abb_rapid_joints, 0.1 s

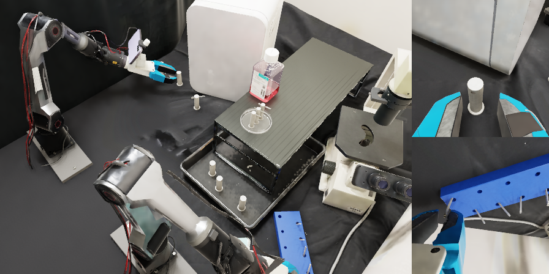R joints -73 81 -39 41 29 -86, 186 -582 54, 46 -36 -81, 83 49 25, 16. L joints 26 110 -50 83 -49 95, 494 224 55, 70 -52 -48, -59 -81 1, 38. Camera -108 -562 904, 44 44 -79, 71 -71 0
T_ROB_R: MoveAbsJ [-73.1,80.9,-38.9,41.1,29.4,-86.5], vmax, fine, tool0;
T_ROB_R: g_MoveTo 16.0;
T_ROB_L: MoveAbsJ [25.5,110.2,-50.3,83.3,-49.4,94.5], vmax, fine, tool0;
T_ROB_L: g_MoveTo 38.5;

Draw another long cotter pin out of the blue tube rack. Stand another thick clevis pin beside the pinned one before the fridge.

T_ROB_R: MoveAbsJ [-72.2,81.8,-37.7,42.8,27.9,-88.3], vmax, fine, tool0;
T_ROB_R: g_MoveTo 15.1;
T_ROB_L: MoveAbsJ [24.2,111.7,-51.6,81.9,-47.9,95.6], vmax, fine, tool0;
T_ROB_L: g_MoveTo 39.5;
